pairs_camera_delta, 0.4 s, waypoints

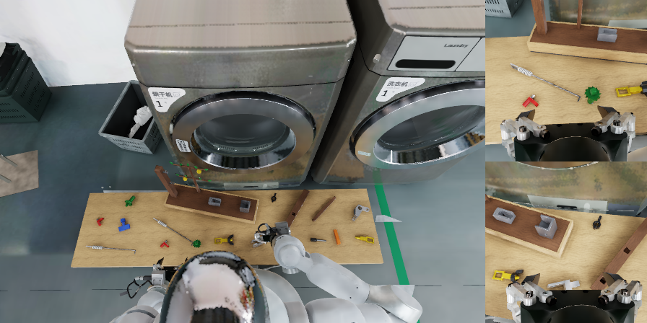R 108 281 1174, -13 0 99, 98 -14 12, 97. L -280 402 1187, 1 -21 98, 100 -1 -1, 97. Camera 1491, -2 -47 -88

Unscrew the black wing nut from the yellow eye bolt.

R: position x=-22 y=-4 z=+1 rotation rx=+0.0 ry=+2.2 rz=-3.9 | L: position x=+0 y=+0 z=+0
